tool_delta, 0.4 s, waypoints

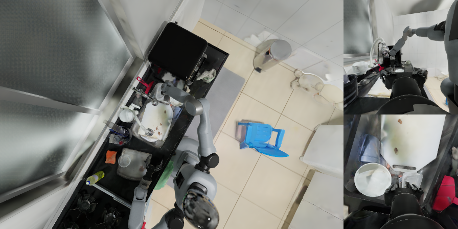R -57 1498 297, -12 99 2, -98 -12 16, 29. L -113 1279 -225, 40 0 92, 91 5 -40, 101. Camera 1572, 0 100 8, 100 0 0

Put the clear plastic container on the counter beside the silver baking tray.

R500501509500500501471 L500500500500500500501
